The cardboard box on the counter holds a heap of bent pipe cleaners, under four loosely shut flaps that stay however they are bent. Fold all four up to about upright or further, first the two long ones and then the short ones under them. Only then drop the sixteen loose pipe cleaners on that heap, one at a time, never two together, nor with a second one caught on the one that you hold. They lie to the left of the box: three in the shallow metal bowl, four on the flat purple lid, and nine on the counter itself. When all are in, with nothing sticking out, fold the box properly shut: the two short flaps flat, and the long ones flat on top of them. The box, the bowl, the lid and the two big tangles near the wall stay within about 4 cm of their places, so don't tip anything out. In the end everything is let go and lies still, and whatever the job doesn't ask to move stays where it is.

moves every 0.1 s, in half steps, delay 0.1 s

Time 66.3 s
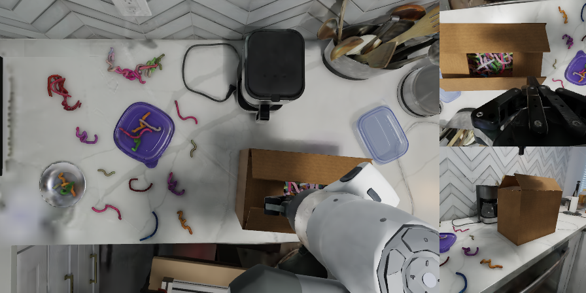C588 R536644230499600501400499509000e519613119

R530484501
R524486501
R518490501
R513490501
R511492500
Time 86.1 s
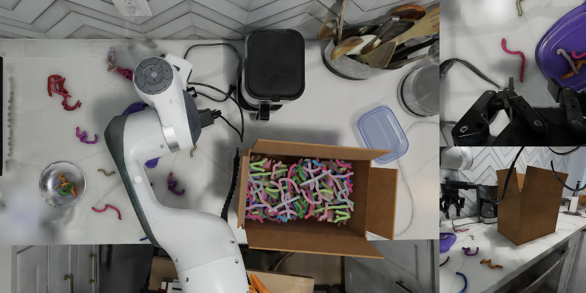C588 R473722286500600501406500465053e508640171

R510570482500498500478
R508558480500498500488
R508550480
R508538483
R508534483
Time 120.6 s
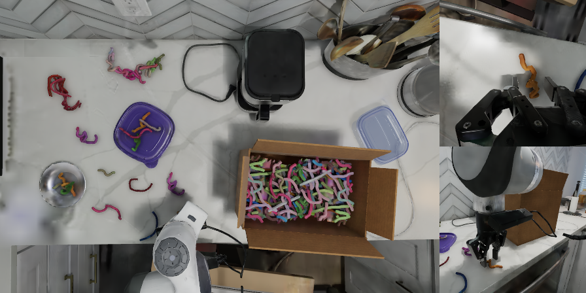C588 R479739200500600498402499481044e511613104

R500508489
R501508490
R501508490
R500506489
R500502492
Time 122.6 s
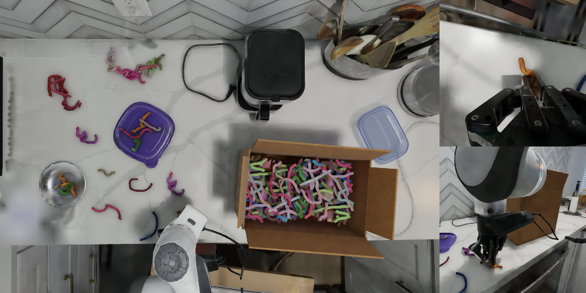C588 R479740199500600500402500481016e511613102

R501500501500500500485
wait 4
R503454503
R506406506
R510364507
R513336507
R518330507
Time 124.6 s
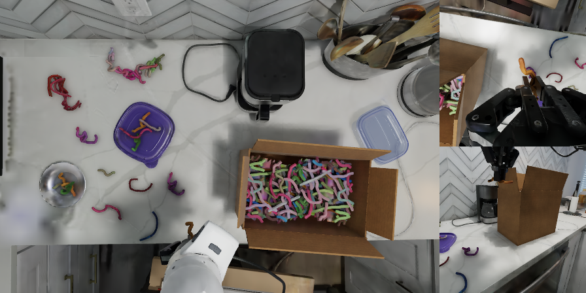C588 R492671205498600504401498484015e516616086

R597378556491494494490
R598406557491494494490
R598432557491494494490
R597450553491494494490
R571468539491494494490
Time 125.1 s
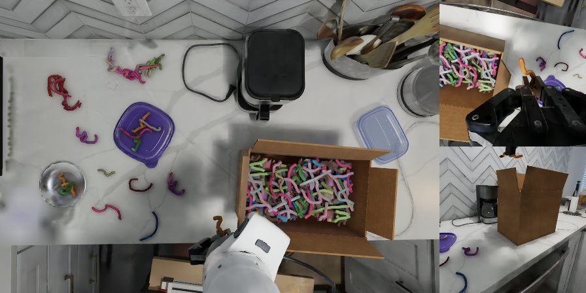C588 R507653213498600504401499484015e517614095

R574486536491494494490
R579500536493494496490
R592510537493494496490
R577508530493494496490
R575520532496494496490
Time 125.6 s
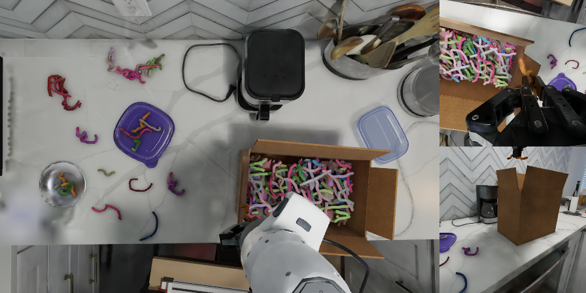C588 R519652218498600502401499484015e517613102

R574532533497494494490
R581544538497494494490
R567538529499494496490
R565550528499494496490
R565558525499494496490
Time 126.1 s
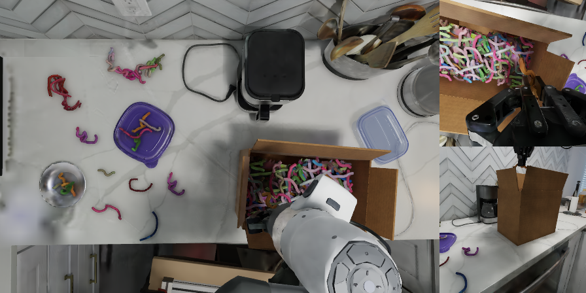C588 R531657223498600501401498484015e519612107

R572568523499494496490
R561554518499494496490
R561560518499494496490
R560564519499494496490
R562572519499494496490
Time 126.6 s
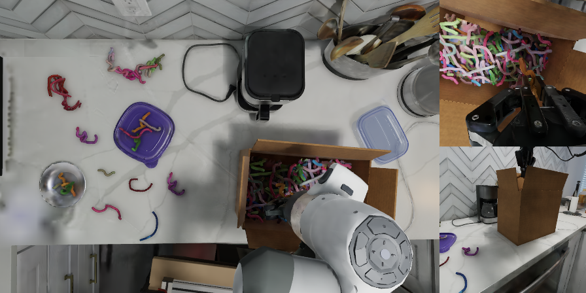C588 R540667227498600501401498484015e520612110

R555562515499492496490
R550556512499492496490
R545548511499494496490
R541542510500494494490
R540538508500494494490
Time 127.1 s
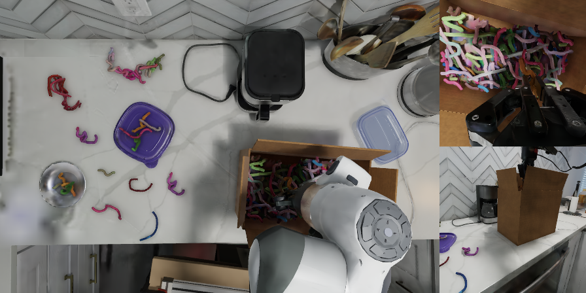C588 R547679230498600500401498484015e521612113

R535534507499494496490
R531528505499494496490
R531524505499494496490
R528522505499494496490
R528522505499492496490
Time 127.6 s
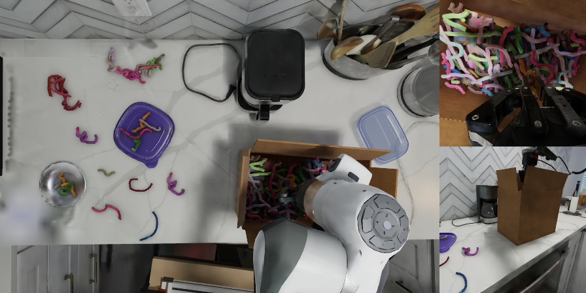C588 R550684231498600501401498484015e521612115

R530522507499492496490
R528518505499494496490
R525514503499494496490
R523508503499494496490
R520506503499494496490
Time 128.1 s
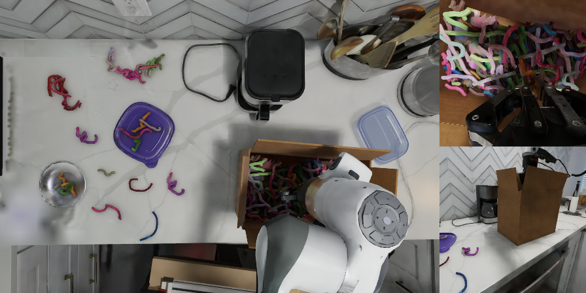C588 R551686231498600500401498484015e521612116

R520506503499494496490
R520506503499494496490
R517504503500494497490
R511502503
R504500501
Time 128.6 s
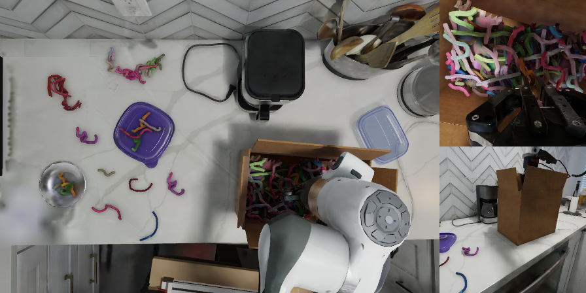C588 R554687231499600500402499482015e521612116

hold
R497498503
hold
hold
hold
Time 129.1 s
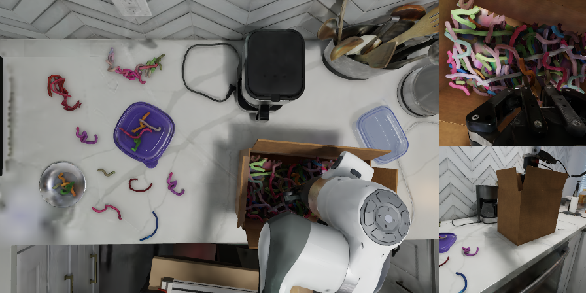C588 R554687231500600500402500481015e521613116

hold
R475458500500502500535
R450418499500502500535
R425382496499502499535
R411364491497506500525
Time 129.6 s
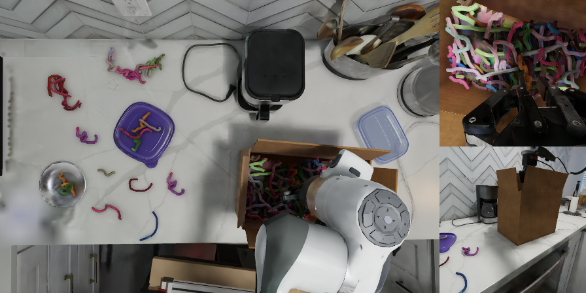C588 R551682233500600501402501480029e521612116

R398364490499510501515
R392372490497510503506
R378390490497512503500
R368404491496512504500
R373434493494512506500
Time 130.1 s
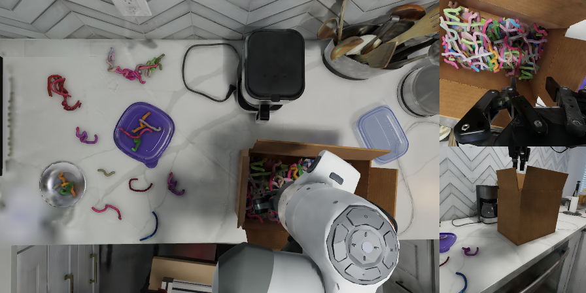C588 R533658232502600502402503482049e518612115

R380458494494510506500
R390476495494510506500
R419488496494508506500
R421504495494508506500
R417516494494510506500
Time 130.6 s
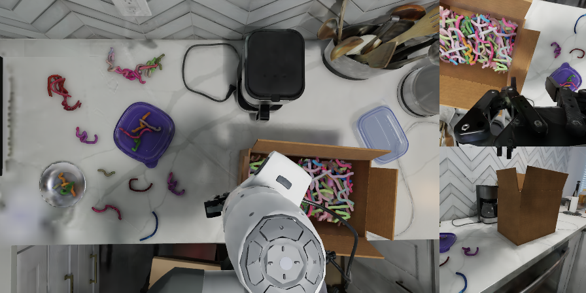C588 R514651232502600503401503484049e516612115

R404524492494510506500
R419522491494508506500
R424536492496508504500
R425548494497510506500
R419562494499510504500
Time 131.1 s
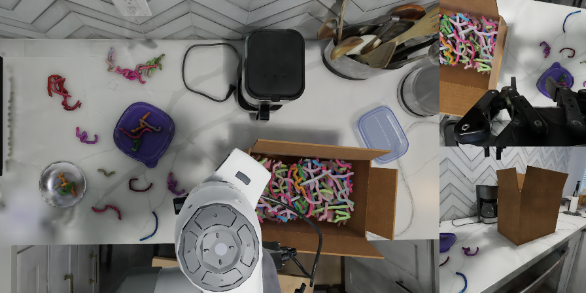C588 R500655233502600501401502486049e515613117

R433552491499508504500
R436560488499508504500
R440566486499510504500
R438578486500510506500
R448564485499510504500
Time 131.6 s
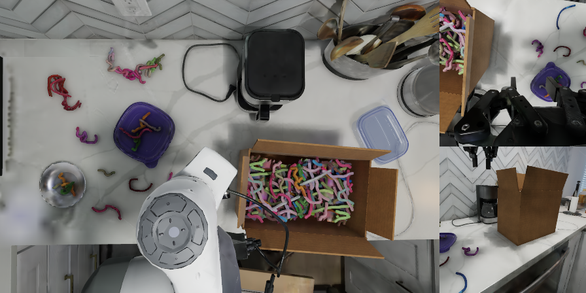C588 R490665233502600501401502488049e514613117

R452568483499510504500
R452574483499510504500
R449584483500510506500
R457570483499510504500
R460574483499510504500
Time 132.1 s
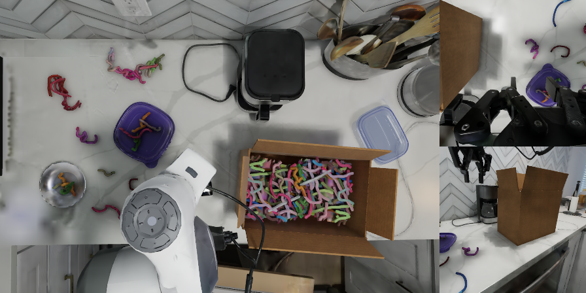C588 R483677233502600501401502490049e513613117

R462578485499510504500
R459588485499510504500
R466572483499510504500
R466576483499510504500
R469580483499510504500
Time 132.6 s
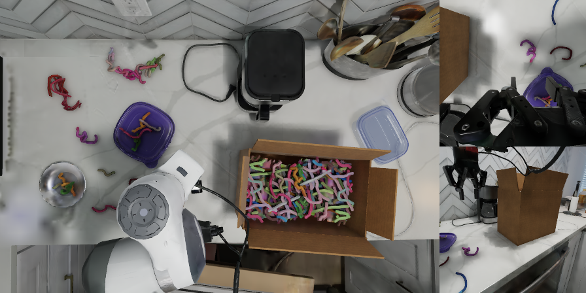C588 R477692233502600501400502492049e512613118

R467590482499510504500
R472574483499510504500
R474576483499510504500
R476580485499510504500
R474592483499510504500
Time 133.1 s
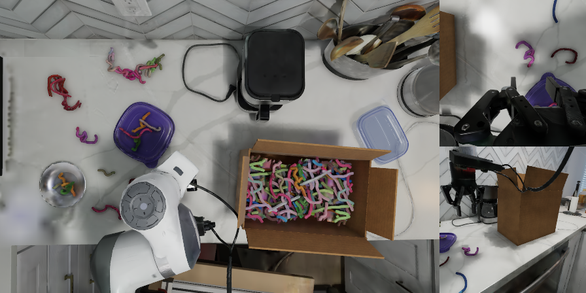C588 R474706233502600501400502493049e511613121

R479574482497510503500
R480578483497510503500
R483582486499510501500
R484588485499510501500
R487576485500508500500
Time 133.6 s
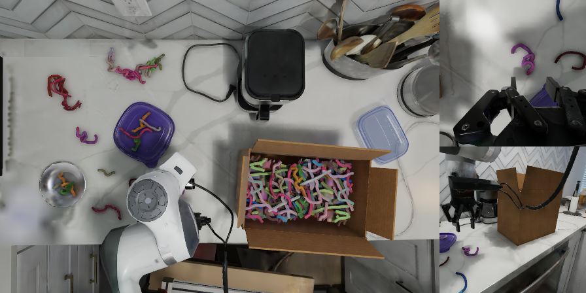C588 R471721232500600500400500495049e511614126

R490568485500508500500
R494558486500508500500
R496550487500506500500
R496544487500506497500
R496538487500506497500
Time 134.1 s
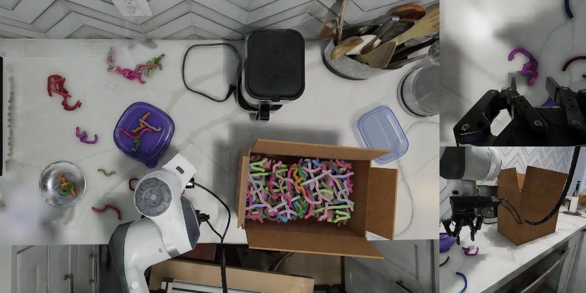C588 R470733232499600500400499496049e510615131

R496532487500506497500
R496528487501506499500
R496526487501506499500
R497524486499506499500
R497524486499506499500
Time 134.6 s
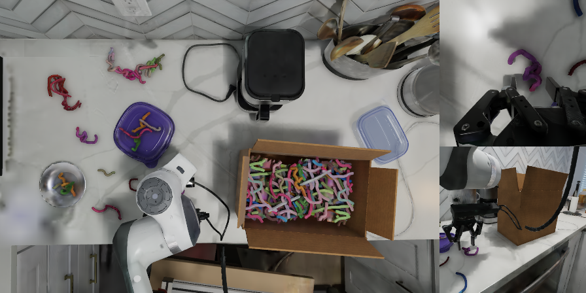C588 R470738232499600500400499496049e510616134

R497520489499506499500
R497514489500506497500
R497510489501506499500
R497506489501506499500
R497504486501506499500
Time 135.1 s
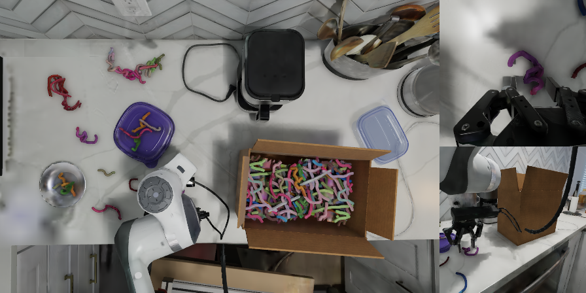C588 R470740232499600500400499496049e510616135

R497504486500506497500
R498502487500506497500
R503500491
R504498496
R507496499
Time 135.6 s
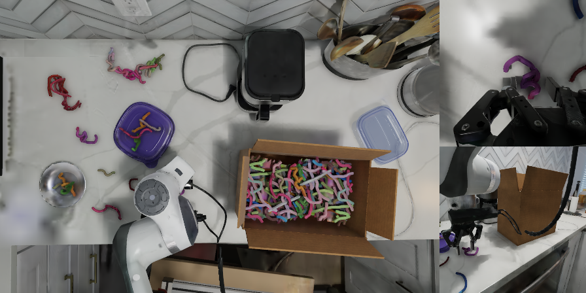C588 R469741230500600500400500498049e509616135

R506494500
R504496499
hold
hold
hold
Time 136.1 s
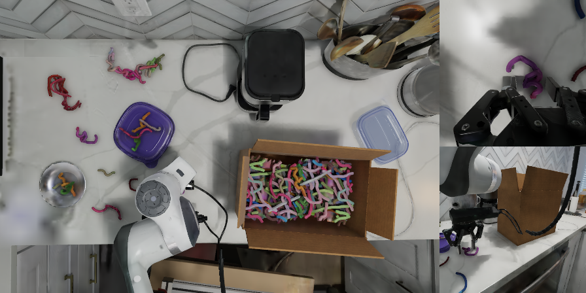C588 R470741230501600500400501499049e510616134

hold
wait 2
R499500501499500501460
R499500501499500501460
R499500501499500501460
R499500501499500501464
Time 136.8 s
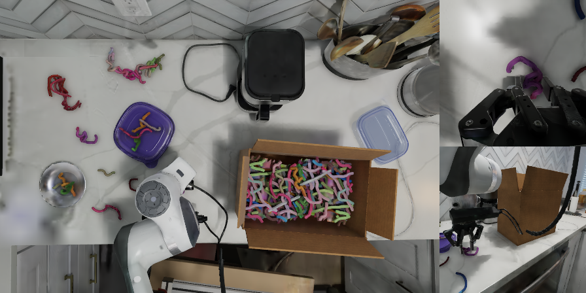C588 R470741230501600500400501499031e510616134

R499500501499500501473
R499500501499500501474
R497500500499500501474
hold
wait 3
R501452499
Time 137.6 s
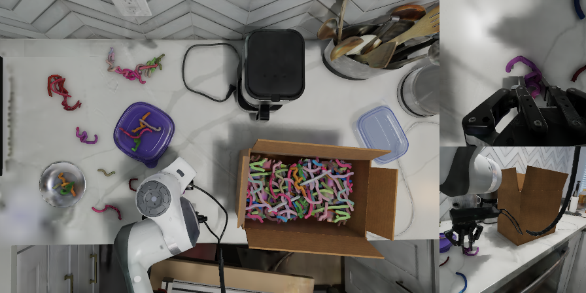C588 R470741230500600500400500499026e510616134

R504404496
R513360493
R521332490
R531326486
R535332484
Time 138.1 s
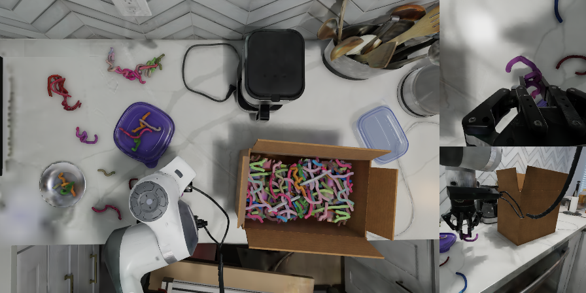C588 R470722230500600499400500500025e511614126

R542340486
R547346490
R554350494
R558352498
R565356502
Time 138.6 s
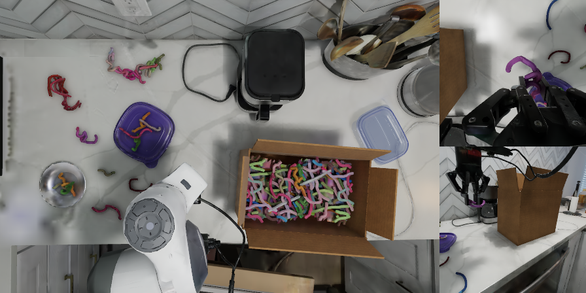C588 R478692228500600500400500500025e513612113

R571358505
R581364509
R589368512
R605380516
R616390522
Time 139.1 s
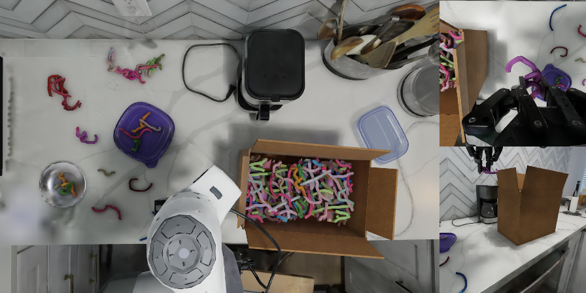C588 R490667227499600500400499500025e515612110

R616422524
R612450529
R608470530497498494490
R581484526499498493490
R582498525499498493490
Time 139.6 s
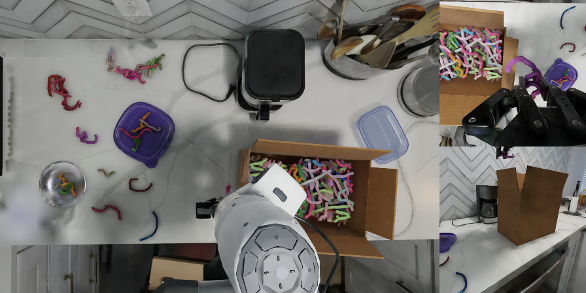C588 R510651229497600501400497499025e517612113

R588508522497498492490
R601516520497500492490
R586514518497500494490
R584526518499500493490
R582536519500500494490
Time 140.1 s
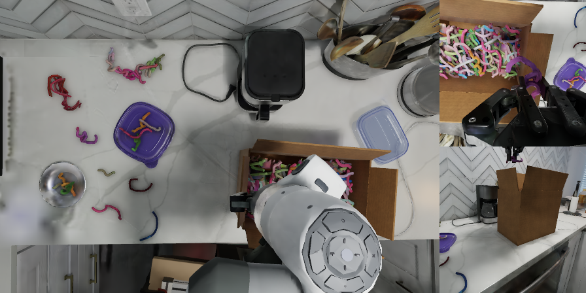C588 R524653231497600500400497499025e518612116

R589548520501500493490
R575546518501500493490
R574556514501500493490
R574562511501498493490
R579572511501498493490
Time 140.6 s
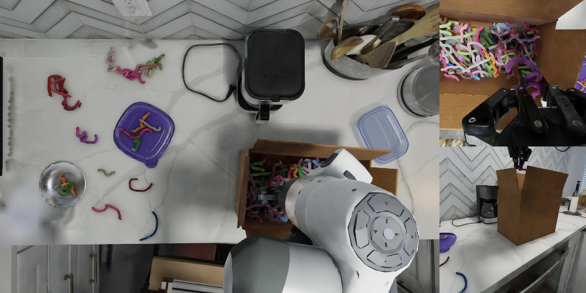C588 R536660233497600499400497499025e520613118

R568562508501498493490
R569566506501500493490
R569568506503500491490
R574574505503498491490
R564564504501498493490
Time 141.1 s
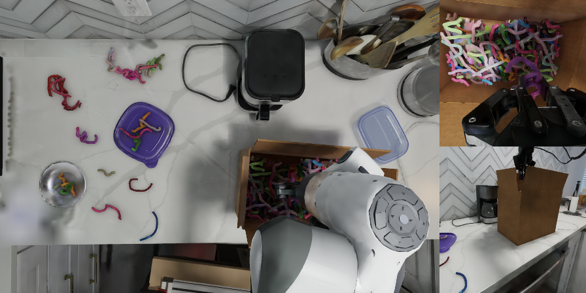C588 R547671234497600499400497499025e521613119

R559558502501498493490
R552550504503498494490
R550546504503498494490
R545540502501500493490
R540534503501500493490
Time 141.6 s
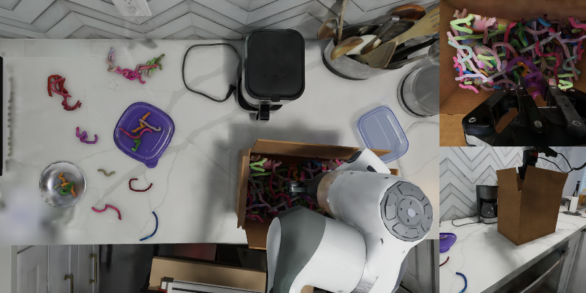C588 R555680234497600499400497499025e522613120

R535530504501498493490
R533526504501498493490
R533524504501498493490
R533524504501498493490
R533524504501498493490
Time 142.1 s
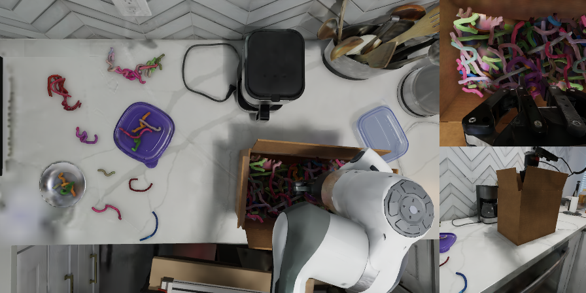C588 R558684234497600499400497499025e522613121

R530522504501498493490
R527516504503498494490
R524512504503498494490
R521510504503500494490
R518510504501500493490
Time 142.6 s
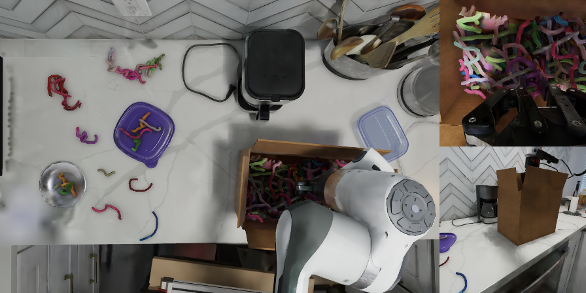C588 R559686234497600499400497499025e523613122

R517510503501500493490
R516508501501500493490
R510506501
R506502500
R500500500
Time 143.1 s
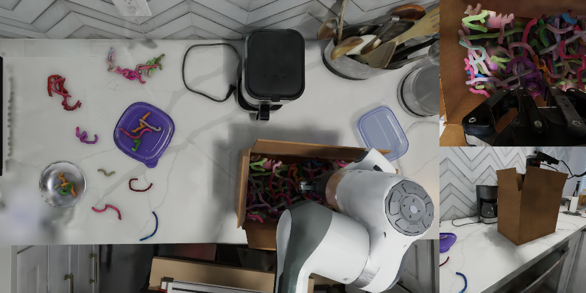C588 R562687235500600500400500499025e523613122

hold
hold
hold
hold
hold
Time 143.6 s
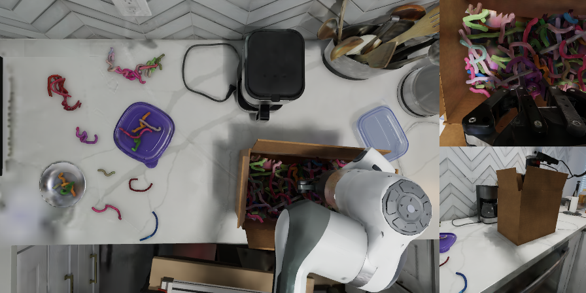C588 R562687235501600500400501499025e522613121

R470462485500500500522
R442426471500500500522
R416394454499504501522
R402374443499508501514
R395374439499510501505
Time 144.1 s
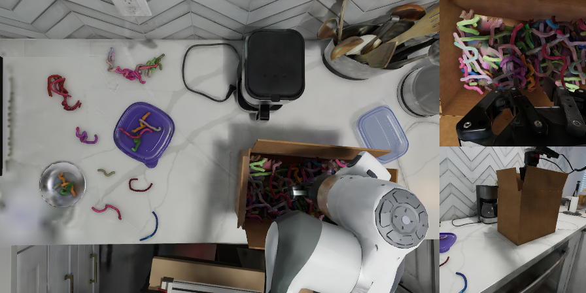C588 R554679232501600501400501498045e521613117

R391382437499512501500
R398406441496512501500
R408426448496512501500
R415440455496510504500
R436458468496508504500
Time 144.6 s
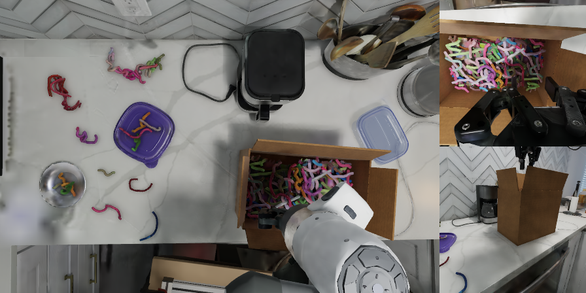C588 R536660222502600502400502503047e517613105

R430466468496508504500
R422470465494510506500
R408470460496510507500
R422474465496508507500
R419484462496508507500
